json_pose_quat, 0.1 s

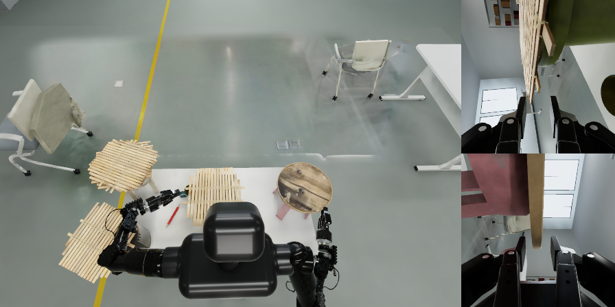R 268 -521 249, 97 -26 -1, 1 0 100, 31. L 373 264 268, 51 -84 -19, -10 16 -98, 28. Camera -95 5 1431, 52 -3 -85, -2 -100 2
{"right": {"position": [0.268, -0.521, 0.249], "rotation": [0.560, 0.562, 0.432, 0.429], "gripper": 0.031}, "left": {"position": [0.373, 0.264, 0.268], "rotation": [0.169, -0.208, 0.744, -0.612], "gripper": 0.028}}

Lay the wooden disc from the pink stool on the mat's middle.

{"right": {"position": [0.279, -0.514, 0.251], "rotation": [0.562, 0.560, 0.430, 0.432], "gripper": 0.000}, "left": {"position": [0.373, 0.263, 0.268]}}
